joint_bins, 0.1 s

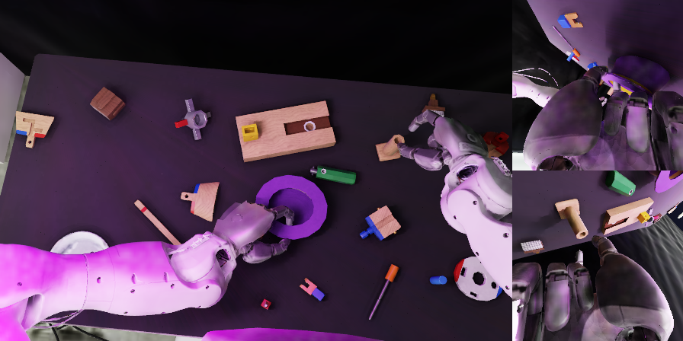R joints 58 -54 22 86 -83 -1 -28, 560 -222 111, 23 44 -87, -88 48 1, 34, tips -48 -74 199, -45 -117 200, -24 -78 97, -4 -79 90, 16 -86 80. L joints 73 -45 -27 107 -84 -36 -24, 352 -1 52, 1 -65 -76, 100 1 0, 23, tips -42 85 193, -43 119 195, -24 82 99, -5 83 92, 16 87 82. Camera 238 50 953, 26 3 -97, 11 -99 0

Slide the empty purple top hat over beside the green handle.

128 128 128 128 128 128 128 100 128 128 128 128 128 128 128 128 128 128 128 128 128 128 128 128 129 128 128 128 128 127 0 128 128 128 128 128 128 128 128 128 128 128 128 128 128 128
